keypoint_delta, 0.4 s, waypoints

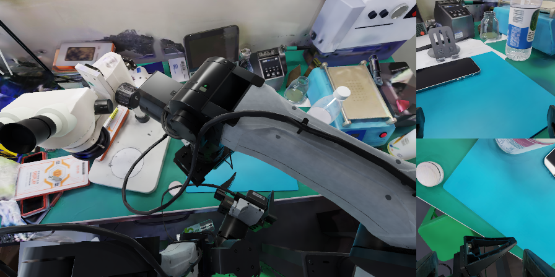R -4 421 137, -1 100 4, 72 -2 69, 67. L 106 513 103, 46 16 87, 89 -1 -46, 98. Camera 596, -1 91 42, 100 1 0

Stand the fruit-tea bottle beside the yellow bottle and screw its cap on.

R455530477529500476478498522 L497506498502508498494503502
